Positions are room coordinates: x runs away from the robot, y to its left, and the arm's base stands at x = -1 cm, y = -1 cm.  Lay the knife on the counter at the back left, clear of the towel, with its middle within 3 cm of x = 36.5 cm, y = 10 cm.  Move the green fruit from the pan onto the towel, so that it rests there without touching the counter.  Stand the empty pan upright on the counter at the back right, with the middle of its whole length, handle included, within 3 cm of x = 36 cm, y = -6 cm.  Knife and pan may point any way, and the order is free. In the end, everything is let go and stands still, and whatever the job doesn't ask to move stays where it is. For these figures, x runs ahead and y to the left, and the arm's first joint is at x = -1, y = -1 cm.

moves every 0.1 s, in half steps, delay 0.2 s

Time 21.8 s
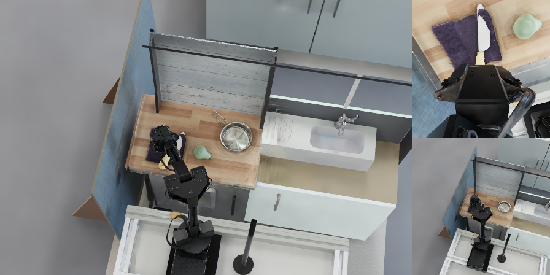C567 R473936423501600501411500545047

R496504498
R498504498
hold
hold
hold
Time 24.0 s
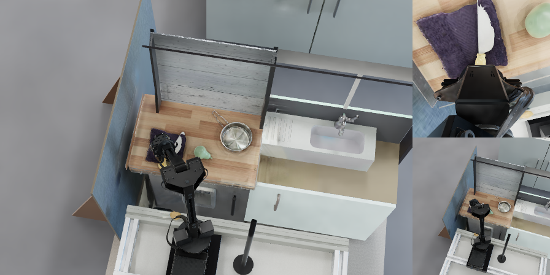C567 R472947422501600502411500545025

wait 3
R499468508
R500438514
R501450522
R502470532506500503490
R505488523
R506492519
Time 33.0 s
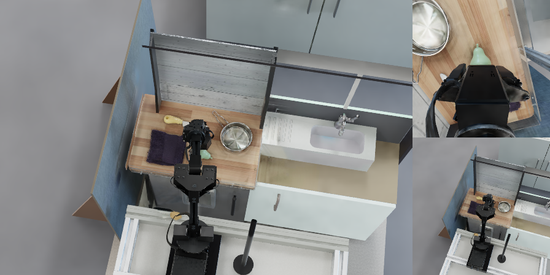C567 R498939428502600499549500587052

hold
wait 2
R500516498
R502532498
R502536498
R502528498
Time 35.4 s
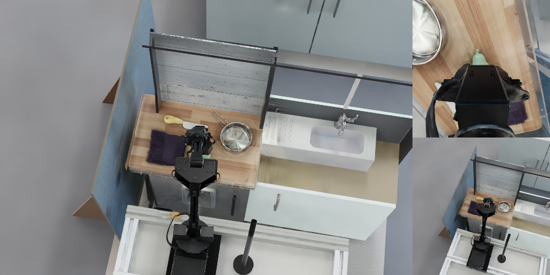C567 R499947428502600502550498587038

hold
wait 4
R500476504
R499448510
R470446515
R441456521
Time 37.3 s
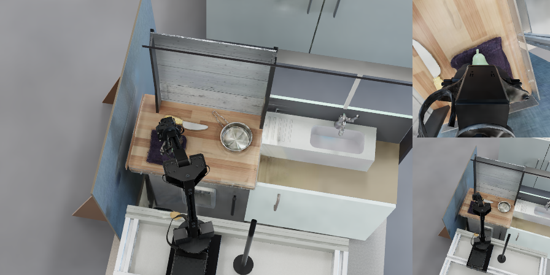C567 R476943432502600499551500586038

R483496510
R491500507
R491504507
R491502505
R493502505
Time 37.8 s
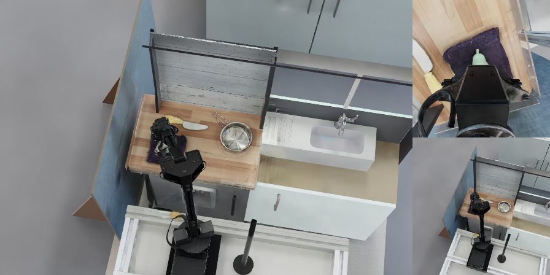C567 R472945432502600498551501586038

R491506507
R491504505
R491500505
R494500503
R492500503
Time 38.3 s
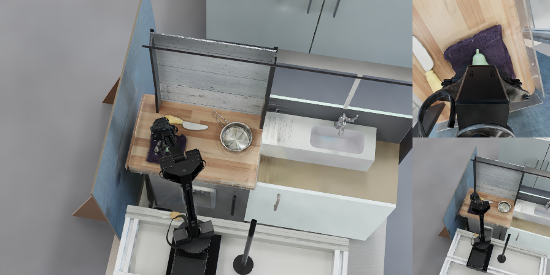C567 R472946434501600501551499586038

R494500503
R491500505
R492500503
R494500503
R492500503
R494500503502500500519
R494500503502500500519
R494500503500500500516
R494490503
R496490502
R498492502
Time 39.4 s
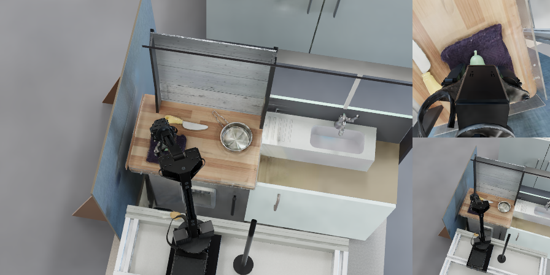C567 R472948433501600500551499586055

R500496502
R499470508
R499442512
R498410514
R501388508
R525394495506498503500
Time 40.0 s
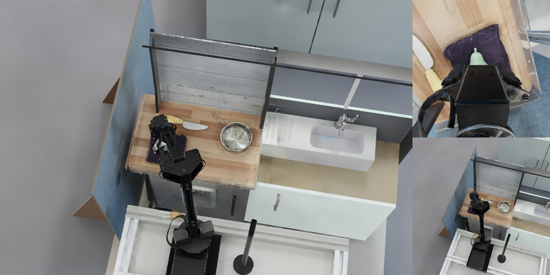C567 R471942434502600497551502586055

R545410481506498503500
R557448477
R561480481
R555498480
R544498485
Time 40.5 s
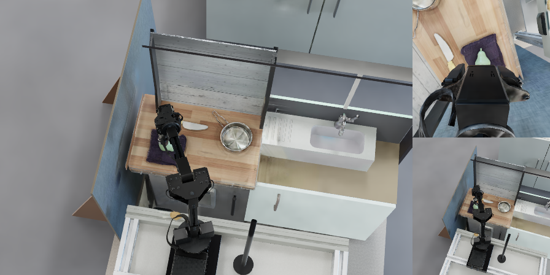C567 R478922432501600501549499587055

R529498489
R523500491
R523502493
R525502493
R521500494
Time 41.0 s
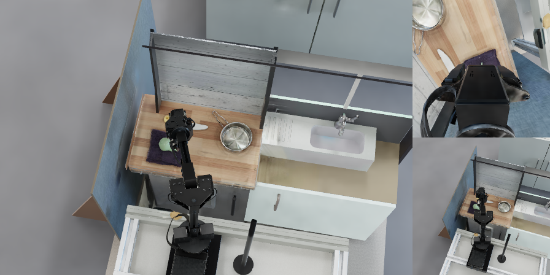C567 R485922428502600499550500587055

R519500496
R519502496
R519502496
R516500498
R510498499
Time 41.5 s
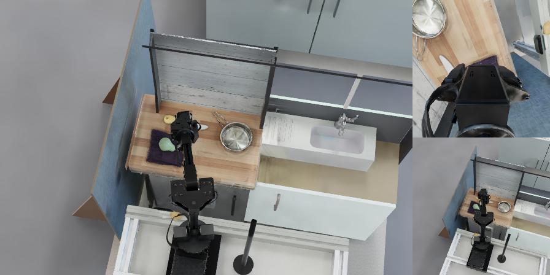C567 R489923426502600498550500587055

R506498499
R506498501
R506500501
R506500501
hold
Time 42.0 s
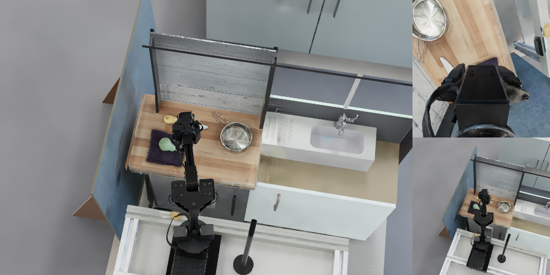C567 R490923426502600499550500587055

hold
hold
hold
hold
hold
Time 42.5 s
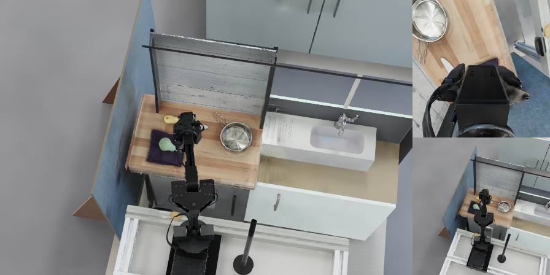C567 R491923426501600499550500586055

hold
hold
hold
hold
hold
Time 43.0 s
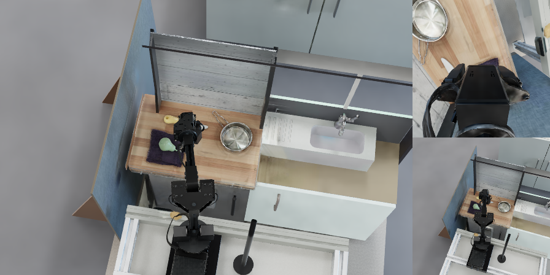C567 R491923426501600499550500586055

hold
hold
hold
hold
hold
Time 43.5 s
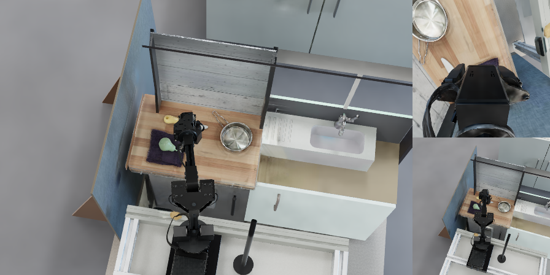C567 R491923426501600499550500586055

done
